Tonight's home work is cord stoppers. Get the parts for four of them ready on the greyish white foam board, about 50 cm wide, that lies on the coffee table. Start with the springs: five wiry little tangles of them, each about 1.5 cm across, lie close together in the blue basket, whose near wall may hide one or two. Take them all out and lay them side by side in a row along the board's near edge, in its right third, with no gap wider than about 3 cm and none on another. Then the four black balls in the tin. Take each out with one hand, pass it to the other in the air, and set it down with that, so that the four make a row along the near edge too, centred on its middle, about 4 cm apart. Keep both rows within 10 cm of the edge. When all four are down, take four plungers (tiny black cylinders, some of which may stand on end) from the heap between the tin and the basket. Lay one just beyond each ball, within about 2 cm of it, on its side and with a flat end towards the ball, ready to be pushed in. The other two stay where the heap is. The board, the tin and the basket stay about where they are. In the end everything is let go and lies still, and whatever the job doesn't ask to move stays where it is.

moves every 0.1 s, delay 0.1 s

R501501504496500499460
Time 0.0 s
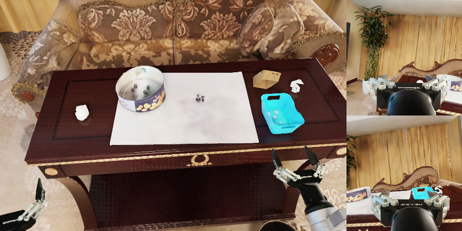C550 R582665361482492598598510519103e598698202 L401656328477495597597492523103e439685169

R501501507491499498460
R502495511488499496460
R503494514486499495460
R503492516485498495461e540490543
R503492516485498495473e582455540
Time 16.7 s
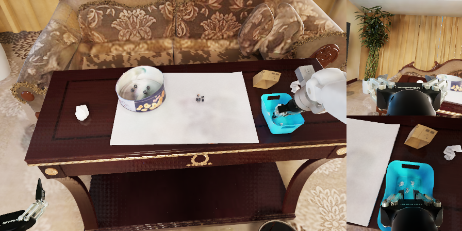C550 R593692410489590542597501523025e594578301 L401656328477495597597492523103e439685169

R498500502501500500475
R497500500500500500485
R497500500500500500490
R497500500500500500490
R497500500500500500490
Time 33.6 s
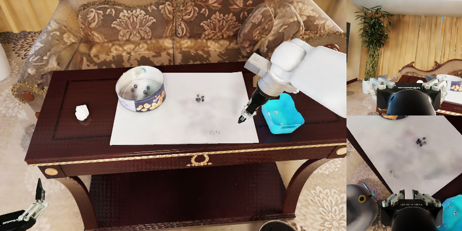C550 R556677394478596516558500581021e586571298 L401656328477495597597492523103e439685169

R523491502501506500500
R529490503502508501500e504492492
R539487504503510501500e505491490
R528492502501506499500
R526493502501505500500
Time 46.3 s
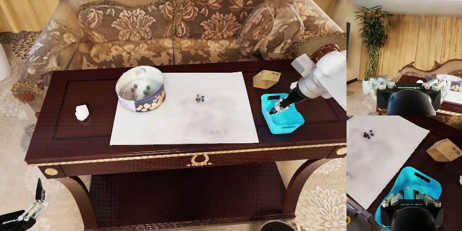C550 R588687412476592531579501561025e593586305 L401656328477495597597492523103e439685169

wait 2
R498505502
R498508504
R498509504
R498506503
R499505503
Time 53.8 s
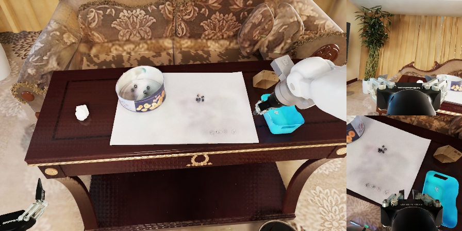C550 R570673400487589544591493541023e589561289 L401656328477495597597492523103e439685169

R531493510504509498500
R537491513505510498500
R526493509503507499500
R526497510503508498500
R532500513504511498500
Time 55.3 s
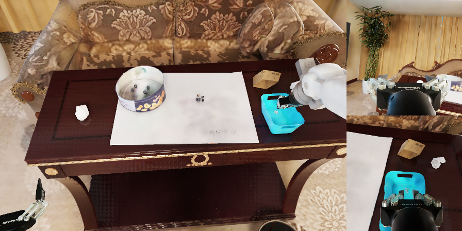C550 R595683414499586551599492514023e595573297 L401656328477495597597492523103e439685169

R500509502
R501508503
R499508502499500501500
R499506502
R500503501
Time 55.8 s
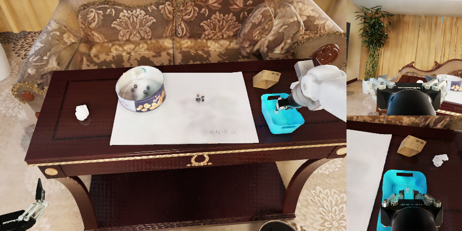C550 R595686415498587549599494514023e595576299 L401656328477495597597492523103e439685169

R500502501
hold
hold
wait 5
R499504500
R499507501
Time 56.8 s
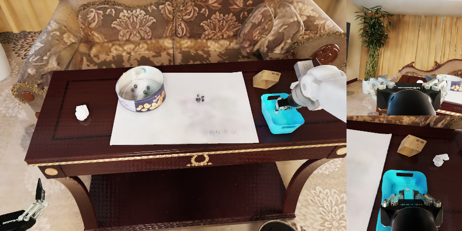C550 R595687415498587548599494514023e595577300 L401656328477495597597492523103e439685169

R499509501
R500506501
R500505502
R501505503
R501507503
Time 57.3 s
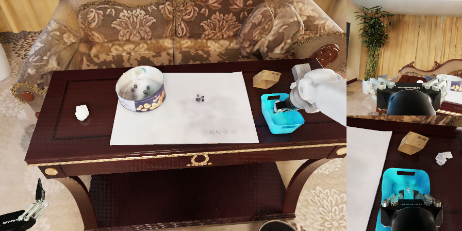C550 R595691415498588548599495514023e595579301 L401656328477495597597492523103e439685169

R501505502
R500502501500500500478
R500500500500500500478
R500500500500500500487
R500500500500500500489
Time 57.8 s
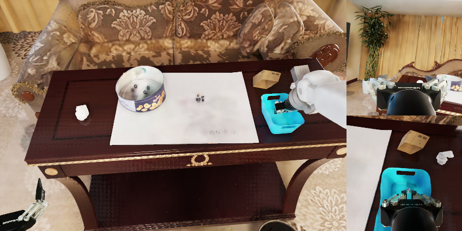C550 R595692416498588548599494514012e595580301 L401656328477495597597492523103e438686169

R500500500500500500489
R500500500500500500489
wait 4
R500485496502500499490 L508501511497501500460
R500471493503500497490 L516501521494502500460
R501462491504500497490 L522497527493504501460
R501463490503500497490 L522498527493504501460
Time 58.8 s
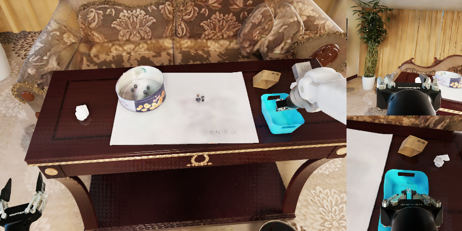C550 R594685414500586551599492514012e595575298 L404658333478501598597493522068e433687175

R501464489503500496490 L522498527493504501463
R501475493502500497490e505485484 L516498519495503501476e467494523
R488484490501499499490e504488487 L515498520495503501490e461489526
R477488484500498501490 L519503525492503501500
R469485483500496501490 L522500529492504501500
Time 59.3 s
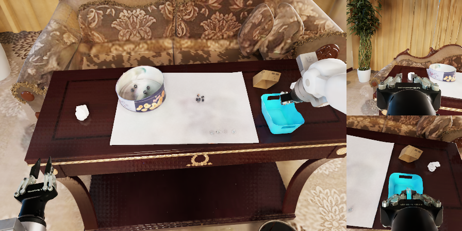C550 R592673409502584554598488515012e596566290 L413658346483514598598496517025e416687191

R468492485499496500490 L522500529492504501500e467490550
R466502485499496501490 L520501529492503501500e459478548
R465507485498495502490 L519501528492503502500
R477505489498497501490 L512501519495502501500
R478507490499497501490 L512501519495502501500e476475531
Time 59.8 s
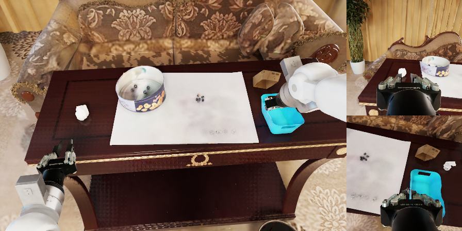C550 R577672402497586552597490522012e594561287 L423658360489527596599498512025e400681215

R474512488499497501490e503502500 L517504524492503501500e472466541
R469516485498496501490e504504502 L517500528492503502500
R477512489498497502490 L510501519495502501500
R482516490498497501490 L511502519495502501500e489475530
R481522490499497501490 L517504524492502501500e488466540
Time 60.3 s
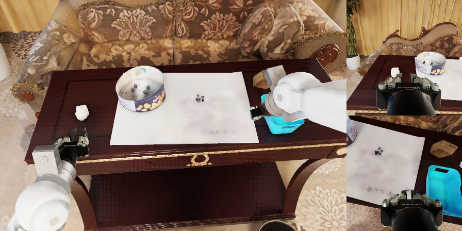C550 R565677396493587549596492528012e594562288 L431659371494538592600499507025e390669233

R476529486498496501490 L516501529492502502500
R485520490498498501490 L509501519495501501500
R494516495e507511506 L511502519494502501500e498475527
R498517499e510513507 L518503525492503501500e498463536
R497523497 L515500531492502501500
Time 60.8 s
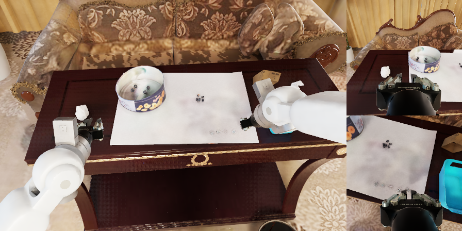C550 R558686393490587548595494531012e593565291 L440660382498549587600501502025e387655252

R498514497500500500514 L516503531491502501500
R500505498500500499510 L517503530491502501500e508457538
R501500500500500499507 L516502530492502502500
Re505503500 L516502531492503502500
Re507503500 L518503531491503501500e518449532
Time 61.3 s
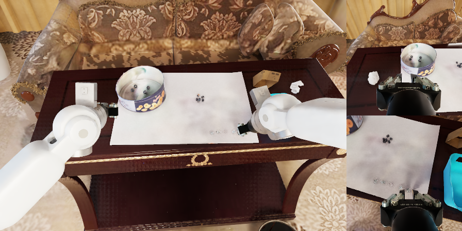C550 R557691392490587547595494531021e594568293 L450661397503562578600501496025e391635271

L514501531491502501500
L513500530492501502500
L511501527493501502500
L508500523495501501500e526455517
L503500519496500501500
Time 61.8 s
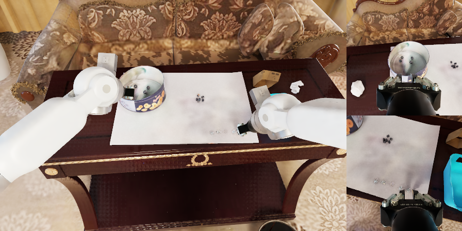C550 R557691392490587547595494531021e596569293 L460662411507573568599500489025e402611286

L501500515497500502500
L504501511497501501500e519474508
L503499509498500500500e518475505
L500497509498500501500
L501500508
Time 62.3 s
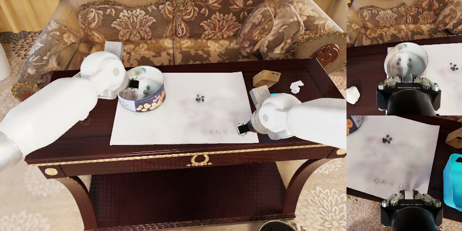C550 R557691392490587548595494531021e596569293 L463662417508577563599500488025e412597291

L502499508499500500500
L503500506498500500500e516482503
L502499506e518481503
L499497505
L497499502
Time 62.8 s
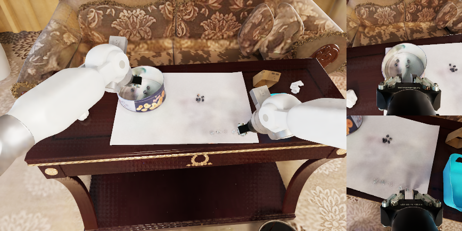C550 R557691392490587548595494531021e596569293 L465663420508579561599500487025e419591293

L498499501
hold
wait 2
R500494498 L498501511502501503500
R500487497 L496504521504501506500
R500484497 L496510529506501508500
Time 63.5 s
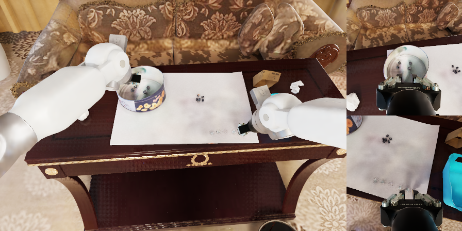C550 R558690392490588547595494531021e596568292 L463662423506577563599504487025e421591294

R500486497 L494512533508502509500e526504513
R499490496 L494511527506501507500e524502511
R499495498 L494515524504500506500
R499499499 L495520527504500504500
L496523521503500503500
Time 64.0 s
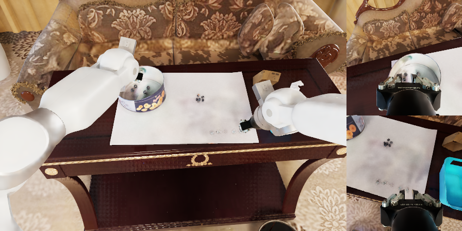C550 R558685391490587548595494531021e597565290 L461668438498571571597518485025e431595301

L496521515
L498519512
L499521509
L499517507
L499512506
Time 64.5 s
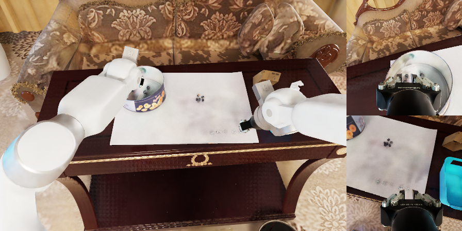C550 R558685391490587548595494531021e597565290 L460678444497569572597520486025e438603305

L500510505
L499509504
L500509503
L500509503
L501509503
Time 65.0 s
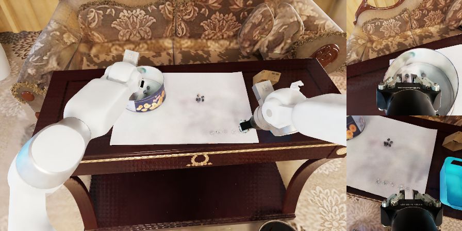C550 R558685390490587548595494531021e597565290 L459682447496569572597520486025e440607307

L500508503
L500505501
L500503500
hold
L500502500
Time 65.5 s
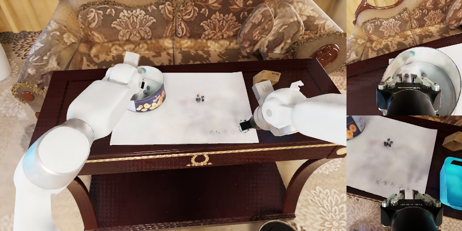C550 R558685391490587548595494531021e597565290 L459684448496569572597520486025e442609307

L500502500
L501502499
L501503499
L501503499
L501502499
L501502499
L501502500
hold
L500502499
L501503499
L500503499
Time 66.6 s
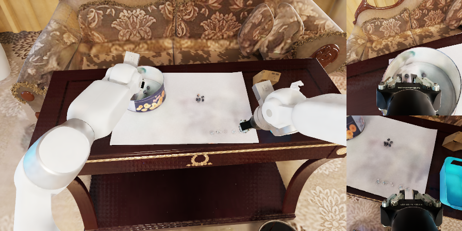C550 R558685390490587548595494531021e597565290 L459684448496569572597520486025e442609307

L500502499
L500502499
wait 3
L500504501
L500507502
L500508503
L500506503
L500505503
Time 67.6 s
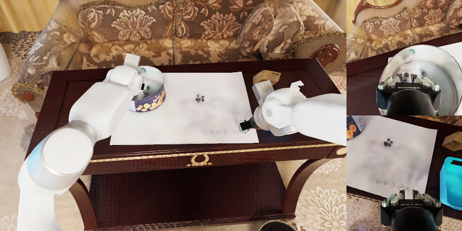C550 R558685391490587548595494531021e597565290 L459687448496569572597520486025e443611308

L500506503
L501506502
L500505502
L501504502
L501505502
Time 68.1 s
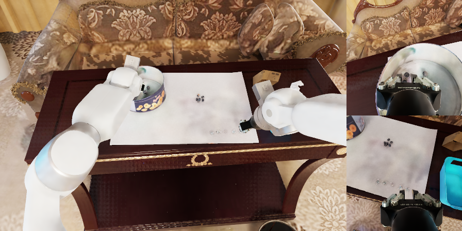C550 R558685391490587548595494531021e597565290 L459689449496569572597520486025e445614308

L501505502
L500506502
L500505503
L501507502
L500500500
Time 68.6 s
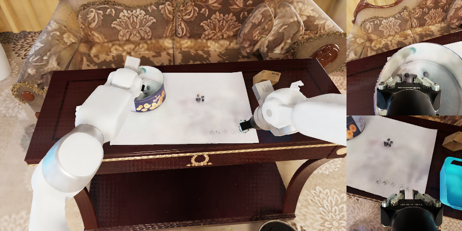C550 R558685391490587548595494531021e597565290 L459691451496569573597520486025e446616309

L500500500
hold
hold
hold
hold
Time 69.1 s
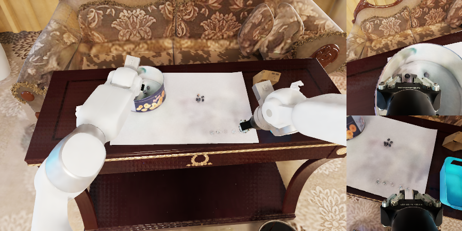C550 R558685391490587548595494531021e597565290 L459691451496569572597520486025e447616309

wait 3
L501500497
L502500494
L503500495
L503500498500501500475
L502500499500501500475
L501499500500500500486
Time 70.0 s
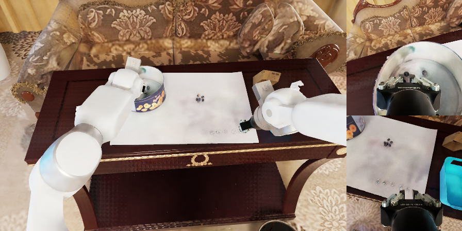C550 R558685391490587548595494531021e597565290 L459691450496569572597520485014e446615309

L499498500500500500487
L499498500500500500487
L500498500501500500487
hold
hold
hold
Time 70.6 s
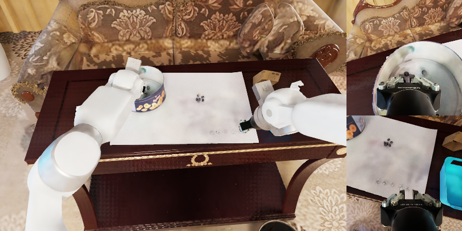C550 R558685391490587548595494531021e597565290 L460691449496569572597521485014e445614309

hold
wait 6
R495497500503495501512 L500492497
R489494500505491502512 L500484493
R486493498507489503508 L500474489
R483491499508487503500 L502471485
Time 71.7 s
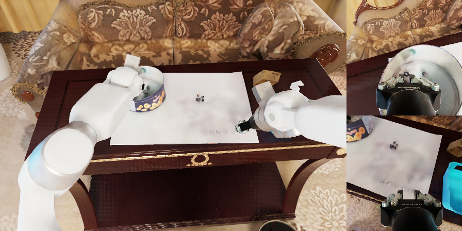C550 R554683391484584551592494539031e599565288 L459686448496568573597521486014e442610307

R488495497505491502500 L504479489
R488494498506491502500 L505481487
R484492499508488503500 L504478482
R489495498505491502500 L503477487
R488494498506490502500 L508483483498502496490
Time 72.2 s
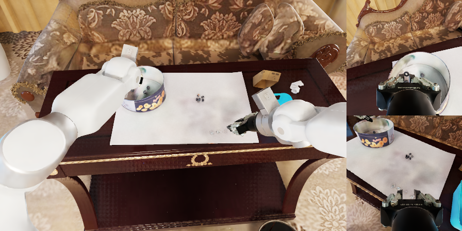C550 R546680390469576557582492556032e605566286 L459672442496568573597521486014e433599303

R481490500509486503500e517509496 L509487476497503493490
R481491498509485504500e519512497 L509485474497504490490
R478491498509484504500 L513491473496506488490
R479491499510484504500 L514497471496506488490
R480491500510485504500 L513497470496505488490e476490483
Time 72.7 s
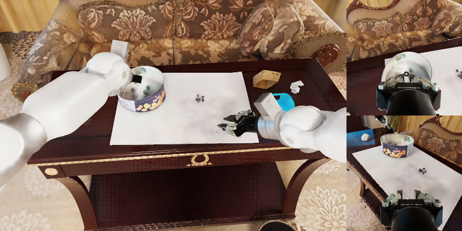C550 R536674389449564557565486575032e610570285 L465665430512571570598504479014e422592295

R482491501510485503500 L516498469496506487490e478491484
R481491501510485503500 L514499470496506488490
R481490502510485504500e509517507 L511501469496505488490
R481490501509485503500e508519508 L514499469496506488490
R482489502510485504500 L515497470496506487490
